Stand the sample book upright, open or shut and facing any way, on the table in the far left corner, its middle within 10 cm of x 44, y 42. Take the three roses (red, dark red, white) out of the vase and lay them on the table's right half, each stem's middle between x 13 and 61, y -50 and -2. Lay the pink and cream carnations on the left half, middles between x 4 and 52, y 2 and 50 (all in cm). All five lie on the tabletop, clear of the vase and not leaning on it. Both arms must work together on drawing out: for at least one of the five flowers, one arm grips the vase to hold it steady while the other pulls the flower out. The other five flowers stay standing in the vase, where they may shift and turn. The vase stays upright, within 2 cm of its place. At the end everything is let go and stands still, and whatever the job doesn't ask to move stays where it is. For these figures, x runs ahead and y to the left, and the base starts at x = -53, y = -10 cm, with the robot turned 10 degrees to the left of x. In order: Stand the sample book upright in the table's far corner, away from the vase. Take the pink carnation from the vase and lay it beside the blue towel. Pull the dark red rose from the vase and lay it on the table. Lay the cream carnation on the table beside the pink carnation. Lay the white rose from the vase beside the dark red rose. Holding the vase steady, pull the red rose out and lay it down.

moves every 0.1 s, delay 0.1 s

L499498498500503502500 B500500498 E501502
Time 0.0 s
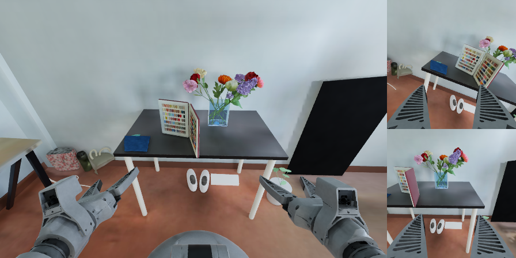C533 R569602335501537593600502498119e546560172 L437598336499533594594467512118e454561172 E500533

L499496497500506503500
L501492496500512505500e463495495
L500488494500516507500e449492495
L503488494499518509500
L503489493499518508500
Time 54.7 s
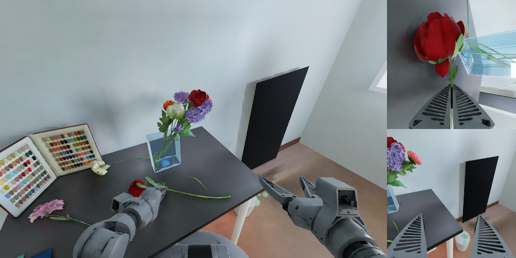C532 R573599335502537593600502498119e549558172 L471640356522554581518416551003e427587204 E500533

L498493494499500499513
L497488488
L497475483
L497464480
L497455484
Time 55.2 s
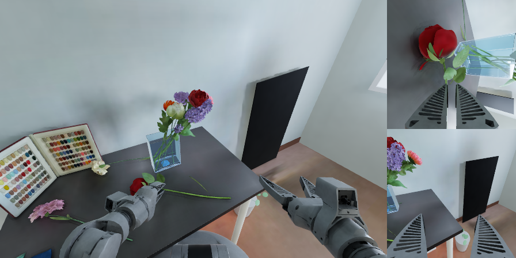C532 R573599335502537593600502498119e549558172 L469632352522554581517416551018e426584201 E500533

L497452487
L489465495498499498512
L481480501497498496512
L473487509497497495507
L470489512497496495500
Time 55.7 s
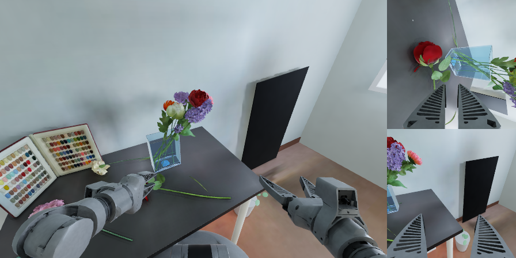C532 R573599335502537593600502498119e549558172 L462615349522556580513417555028e423582200 E500533

L476493510497497496500e476498516
L476496512496496496500e471496520
L471499515495495496500
L469497518495494496500
L471499520495493497500e459485530
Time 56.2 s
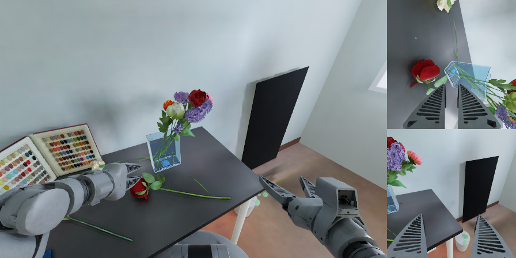C532 R573599335502537593600502498119e549558172 L447613356520560577501421561028e413582209 E500533

L470502521495492499500
L471503521495492499500
L473506521495492500500e463476538
L473509521494491502500e466474542
L472509522494491503500
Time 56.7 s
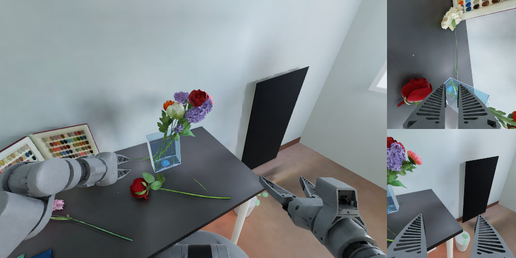C532 R573599335502537593600502498119e549558172 L433615366510567574489427568028e396573227 E500533

L472508523495492504500
L471509522495491504500
L471510521495491504500
L471508520496492505500
L475506518497493505500
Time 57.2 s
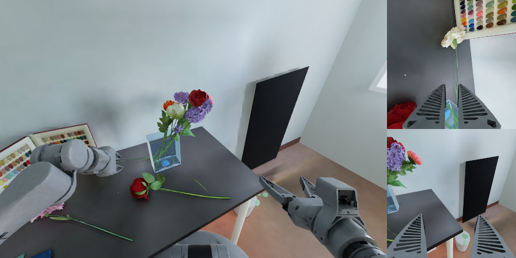C532 R573599335502537593600502498119e549558172 L420623376494574567483433572028e387564247 E500533

L479504514497494504500e494481529
L483502512498495503500e495482524
L485499511499496503500
L491498507
L493499505499499501500
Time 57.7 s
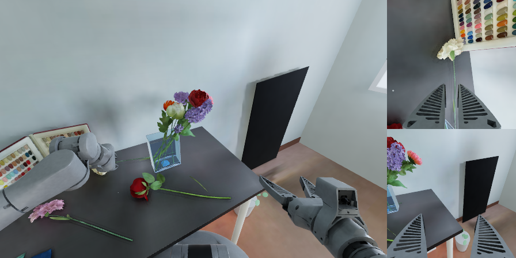C532 R573599335502537593600502498119e549558172 L412626381484576563480435573028e385557260 E500533

L493503503499499501500e496484512
L493503503499498502500e495481513
L490498504499498502500
L494496506500499501500
L496502503499499501500
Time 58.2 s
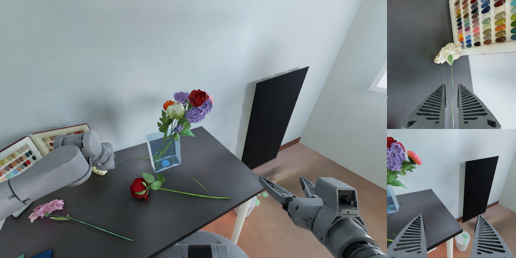C532 R573599335502537593600502498119e549558172 L408627383480576562480435574028e384552265 E500533

L496504502e498487511
L496500502e497483510
L495494502
L501498500
L503501499
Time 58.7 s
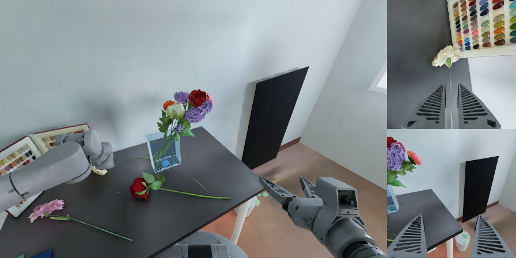C532 R573599335502537593600502498119e549558172 L406627384479576561480435574028e384548267 E500533

L502501499
L502501499
L502501499
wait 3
L499506503499498500500
L498511507500497499500
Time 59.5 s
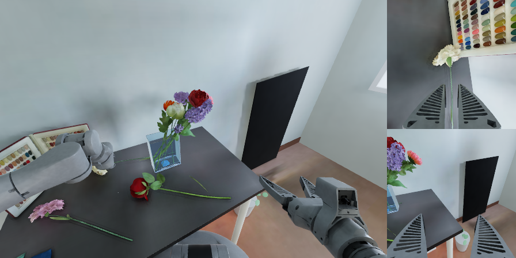C532 R573599335502537593600502498119e549558172 L407628384479577560480436574028e384549268 E500533

L494513516501497499500
L492520518501497500500e507509513
L493519519e507506513
L492514519
L495512515
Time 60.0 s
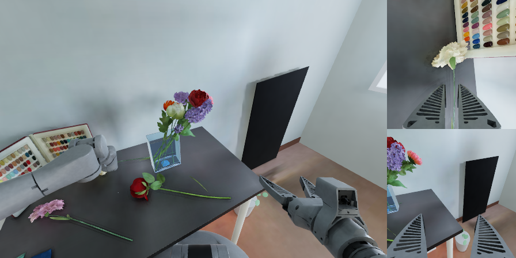C532 R573599335502537593600502498119e549558172 L404637390477577560476436573028e387553273 E500533

L498511510
L499506506500500499495
L500502503500500500495
L500500502501500500495
L499500501501500500495
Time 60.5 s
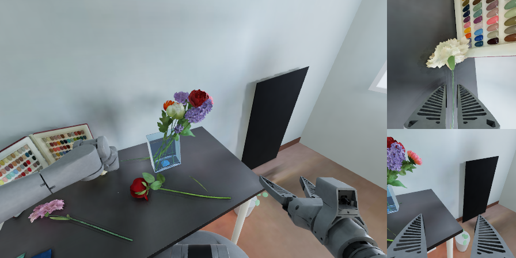C532 R573599335502537593600502498119e549558172 L404641394478577560476436573024e389555274 E500533

L499501500500500500495
L500501500500500500495
L500501500500500500495
L500501500500500500495
L499500500500500500495
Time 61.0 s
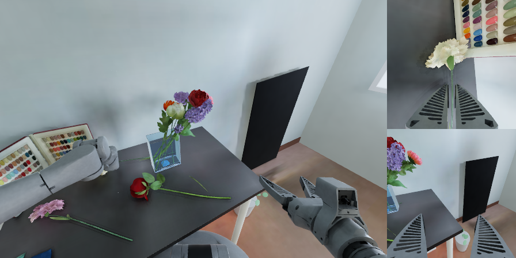C532 R573599335502537593600502498119e549558172 L404641394478577560476436573014e389555274 E500533

L500500500500500500495
L500500500500500500495
L499500500500500500495
hold
hold
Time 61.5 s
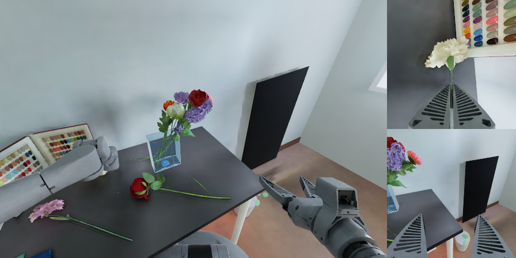C532 R573599335502537593600502498119e549558172 L404641394478577560476436573001e389555274 E500533

hold
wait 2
L500493500
L500486500
L501470501e493479505
L500458502e491472506
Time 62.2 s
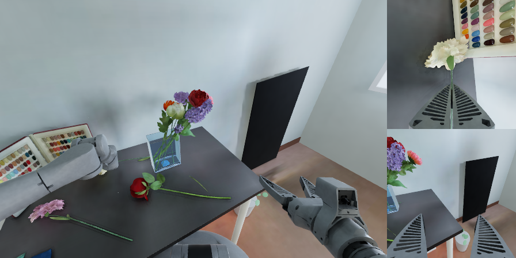C532 R573599335502537593600502498119e549558172 L404638393478577560476437573000e388553274 E500533

L497457504
L499466503
L500482501
L500491502
L500497501
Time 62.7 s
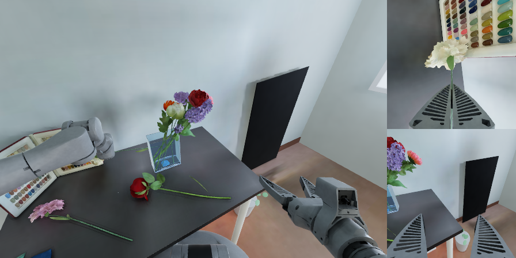C532 R573599335502537593600502498119e549558172 L403624394478577560476436573000e385545276 E500533

L501498500
hold
hold
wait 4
L494495497502497499500
L487491493504494497500
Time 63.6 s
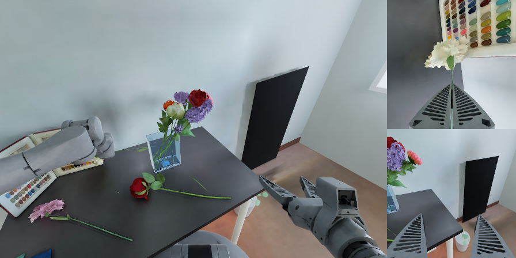C532 R573599335502537593600502498119e549558172 L403623394478576561475435572000e385544274 E500533

L480489484506490495500
L475488477507488493500
L476491473507490493500
L480497470506492494500e498524456
L486500466505495493500e502531449
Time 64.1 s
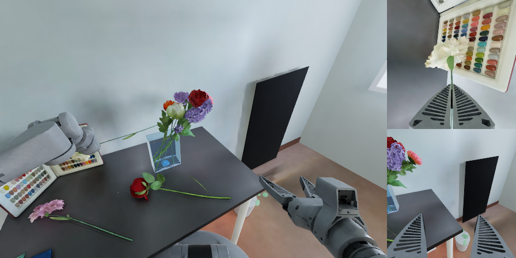C532 R573599335502537593600502498119e549558172 L391609389474568569457428554000e382545260 E500533

L490499466506498492500
L496499463506504495500
L501498461506508496500
L509506462503512498500
L515512465501515501500
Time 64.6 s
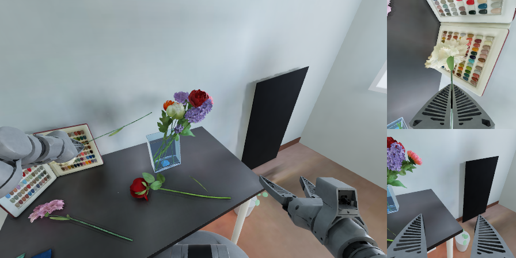C532 R573599335502537593600502498119e549558172 L386599375483559579452425545000e384556230 E500533

L520517468499517503500
L522521470498518504500e516498457
L521525472498518506500e512495467
L519527474497518508500
L518529476496517509500
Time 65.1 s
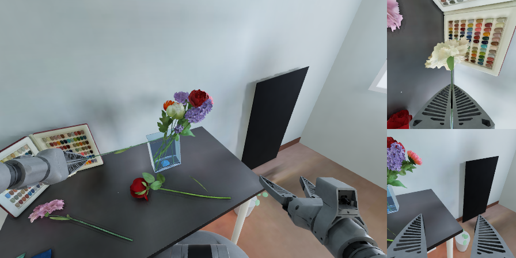C532 R573599335502537593600502498119e549558172 L396606362503558581474422557000e390555208 E500533

L517530478496515509500
L511521485497510506500
L511522486496509506500
L513526485496511508500
L513524486497510507500
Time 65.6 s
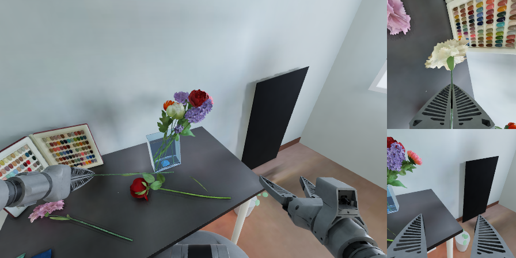C532 R573599335502537593600502498119e549558172 L404617354513564576498424565000e389549205 E500533

L511526486497509507500
L511528486496509507500
L510526488496508506500
L507519491497506505500
L504517494499504503500
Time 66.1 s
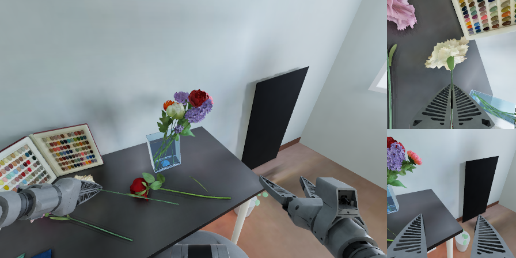C532 R573599335502537593600502498119e549558172 L409629348516570570517428568000e387546206 E500533

L502516496
L500515497
L500512498499501501500
L500508499
L500506500
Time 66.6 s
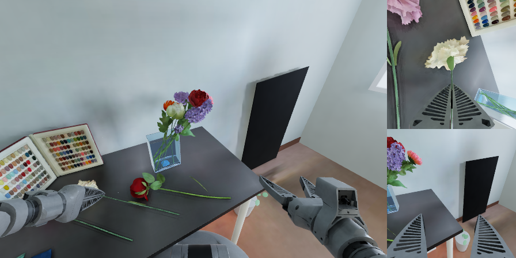C532 R573599335502537593600502498119e549558172 L410635347517571569520429568000e387547207 E500533

L499507500
L499507500
L499507500
L500505500
L500503499
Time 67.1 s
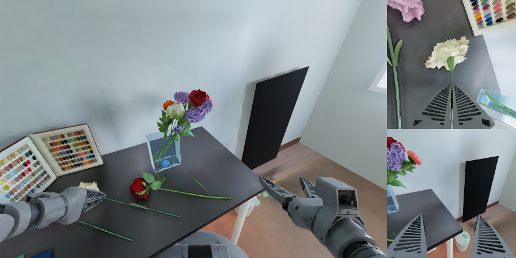C532 R573599335502537593600502498119e549558172 L410638347517571569520429568000e387547208 E500533

hold
hold
hold
hold
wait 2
L499502499500500500520
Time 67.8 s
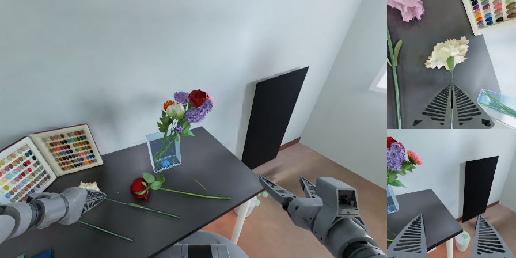C532 R573599335502537593600502498119e549558172 L410638347517571569521429568000e387547208 E500533

L499503499500500500520
L498495494500500500513
L498487490
L499471486
L500459483
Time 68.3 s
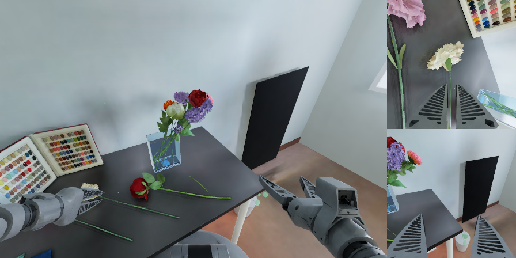C532 R573599335502537593600502498119e549558172 L408634345516570569521429567018e388546205 E500533

L503454486
L505453490500502500500
L513465502504507503500
L519480511507510505500
L521485518509513507500
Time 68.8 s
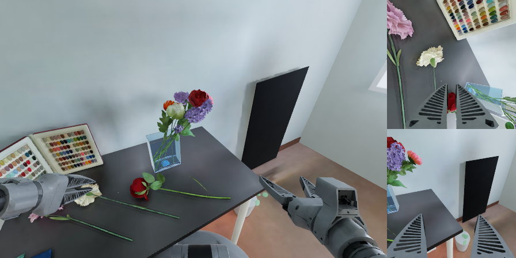C532 R573599335502537593600502498119e549558172 L410614342518568571526427563018e389539198 E500533

L523485521510514508500
L522486522510514508500
L523486523510514508500
L523486523510514509500
L522486523511514509500
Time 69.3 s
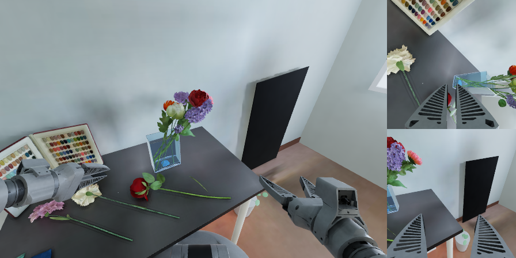C532 R573599335502537593600502498119e549558172 L421607352527558577550424541018e386540205 E500533

L522486524511514508500
L522485523510514508500
L522484523510515508500
L522485523511515508500
L521486524511514509500
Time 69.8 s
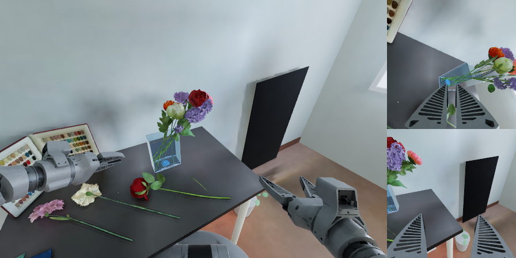C532 R573599335502537593600502498119e549558172 L432600364539548578568427511018e382540216 E500533

L522485524511514509500
L522484524511514509500
L521484524510514509500
L521483524511514508500
L520482525512513508500e497493533
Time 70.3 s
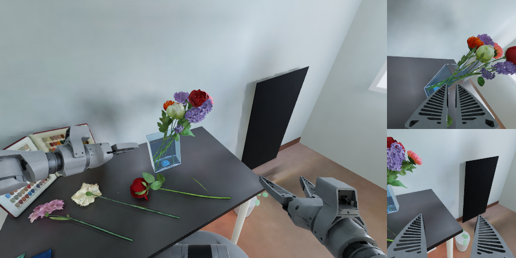C532 R573599335502537593600502498119e549558172 L444595374552541575577439480018e379537231 E500533

L519481526511513509500
L520477527512513509500
L520478527512514509500e501487538
L520479527512514509500e503485539
L517470530514513508500
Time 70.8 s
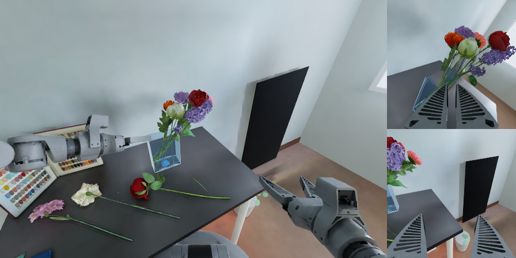C532 R573599335502537593600502498119e549558172 L456591384565538566575456451018e378531248 E500533

L514469528513511507500
L506472523510506506500
L505465524511505505500e499520508
L509479516508506503500e500533507
L511486512505506501500
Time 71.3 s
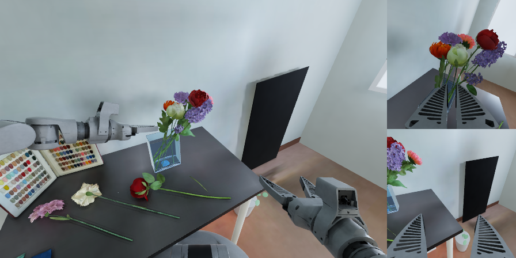C532 R573599335502537593600502498119e549558172 L462585392571536561570473434018e380529261 E500533

L508486511504505501500
L504486510504502501500e502517506
L503489508503502501500e503518503
L506496503502503501500
L505495505502502501500
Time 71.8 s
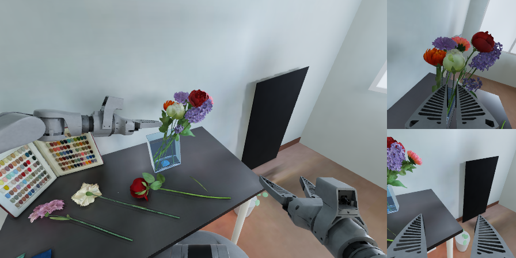C532 R573599335502537593600502498119e549558172 L466581396574535557566478428018e381538264 E500533

L504493506503502501500
L504494506503503501500e503511507
L503494505e503511505
L502494503
L500496502
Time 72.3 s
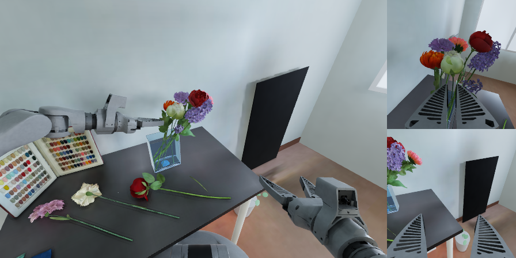C532 R573599335502537593600502498119e549558172 L468581398576534556563482425018e382542267 E500533

L499497501
L499497501
L499497501
L500498501
L500498501
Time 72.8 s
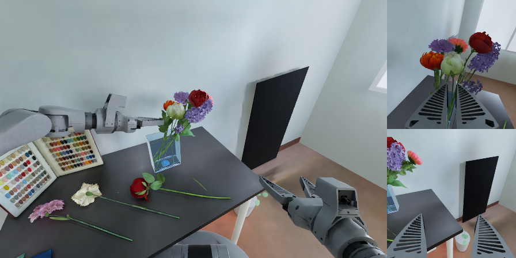C532 R573599335502537593600502498119e549558172 L468580398576534556563482425018e382542267 E500533

hold
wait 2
L504504502501500501500
L509509503502501502500
L518513507503501502500
L523513511504501502500
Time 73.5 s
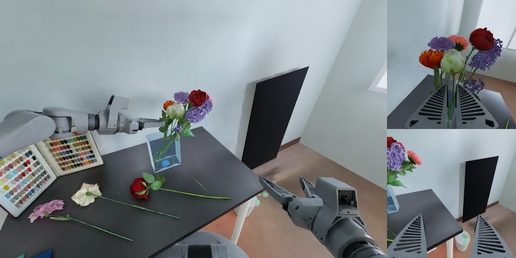C532 R573599335502537593600502498119e549558172 L469583399575535556564484424018e383544269 E500533

L524509512503502501500
L521504514
L515501513
L512502510
L506502505500499500495
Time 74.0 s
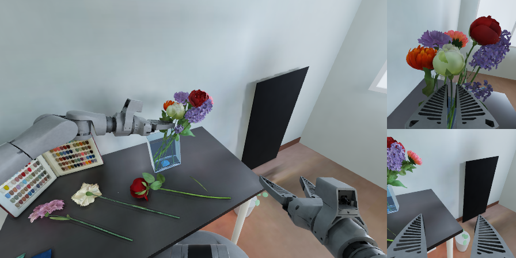C532 R573599335502537593600502498119e549558172 L479588404576534556562488423018e387550275 E500533

L502500502500499500495
L502500499500500500495
L502500499500500500495
L502500499500500499495
L501501499500500499495
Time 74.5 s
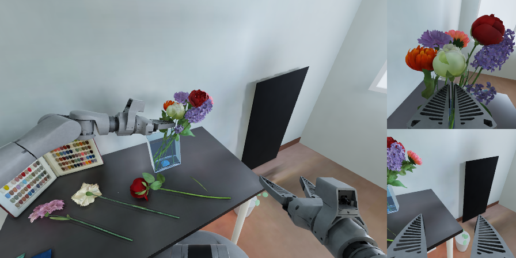C532 R573599335502537593600502498119e549558172 L480588406575534556563488423008e387550276 E500533

L501500499500500500495
hold
hold
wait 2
L500493501
L500486501
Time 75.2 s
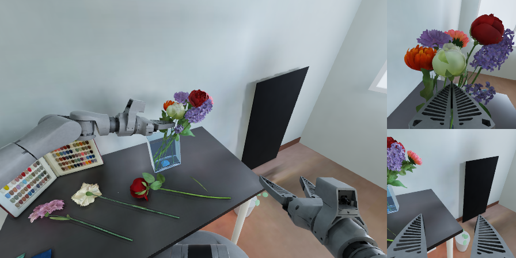C532 R573599335502537593600502498119e549558172 L480588405575534556563488423000e387550276 E500533

L500475502
L500468503
L500464504
L500464504e501494507
L501458504e502494509
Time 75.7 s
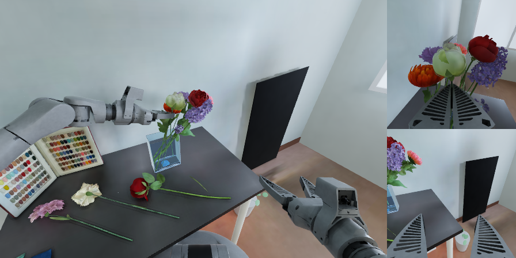C532 R573599335502537593600502498119e549558172 L480574406575534556563487424000e387546278 E500533

L503455503
L503450504
L501448505
L501447504
L500448504
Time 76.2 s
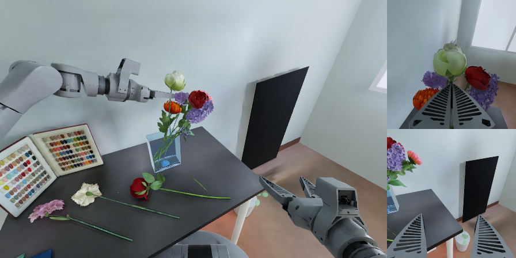C532 R573599335502537593600502498119e549558172 L481552408575535556563487423000e387541283 E500533

L500463489
L500477474
L500493474
L500505476
L500506476
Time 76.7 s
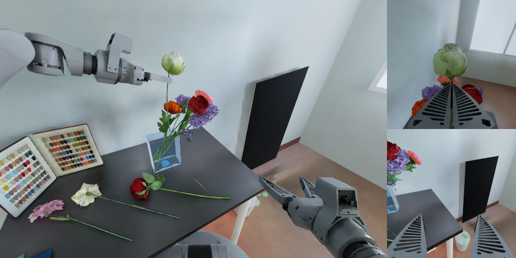C532 R573599335502537593600502498119e549558172 L481536400575533557563488423000e385537281 E500533

L500508477
L500508481
L500507485
L500507488e495492487
L500506491e495490488
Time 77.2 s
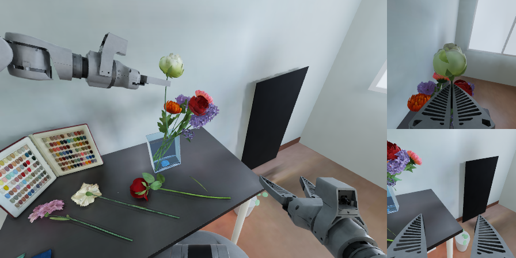C532 R573599335502537593600502498119e549558172 L481537390575534556563488423000e383538274 E500533

L498503494
L499501494
L501502494
L501502494
L500502494
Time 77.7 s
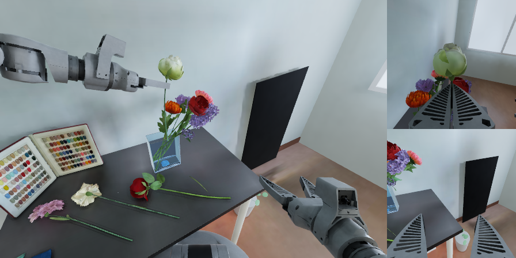C532 R573599335502537593600502498119e549558172 L480538387575534557563488423000e381536269 E500533

L500503496
L500503498
L500502499
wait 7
L511503495499501503500
L521507490498502507500
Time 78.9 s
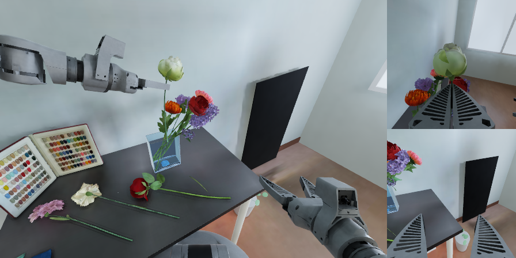C532 R573599335502537593600502498119e549558172 L481539385575535556563488423000e381536269 E500533

L527506486499504510500
L529504486501504511500
Re508500498 L530504486501503511500e504476520
Re509500498 L522500490501503507500e502475512
L516498494503502508500
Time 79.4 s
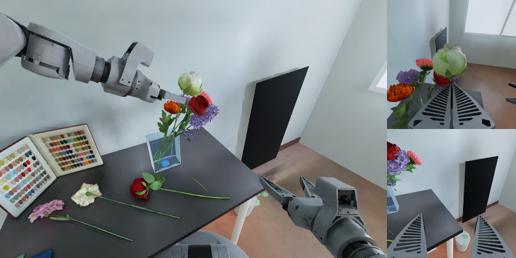C532 R573599335502537593600502497119e550558172 L495547377571550550560495420000e383529279 E500533

L522510491502503511500
L528513486501504512500
L519503492502503507500e507479516
L517506494502503508500e507476514
L515513496503502511500
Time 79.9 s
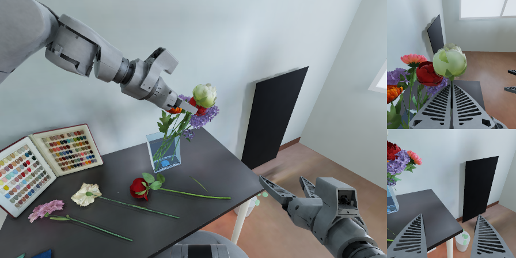C532 R573599335501537593600502498119e551558172 L504556372563562547557505418000e388522289 E500533

L520515492503504512500
L519522491502504513500
L517525493502504513500e521478526
Re506500499 L515524496502503512500e521475523
Re507500498 L511519501503502511500
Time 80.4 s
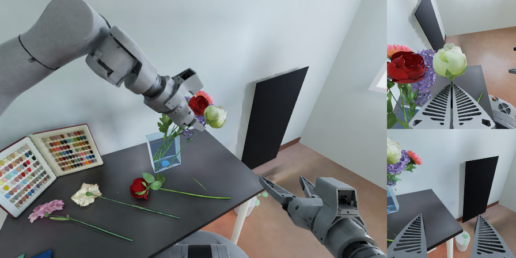C532 R573599335502537593600502497119e551558172 L511571367549575545549519415000e397515302 E500533

L510524501502502512500
L508530500501502513500
L507515500501502507500e517480511
L504516502501502507500e517479509
L501520508503500510500
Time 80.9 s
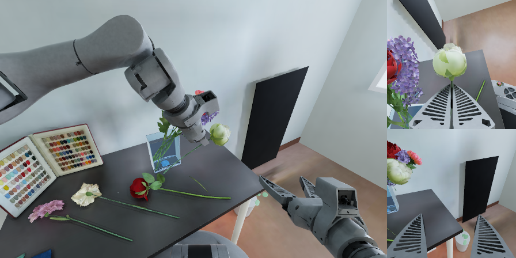C532 R573599335501537593600502498119e552558172 L514586366535583544542528414000e410508312 E500533

L502528507503500512500
L505518503501501507500
L503520503501501507500e525483509
L497530506501500511500e533481510
L500524512503499511500
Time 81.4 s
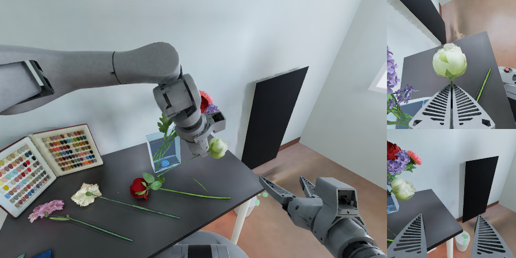C532 R573599335501537593600502498119e553558171 L513601367520587545535537414000e422503318 E500533

L502517509502499507500
Re506500499 L500521505500500507500
Re507499499 L495530507500499510500e540490506
L494535507500499512500e549489506
L502514512503499507500
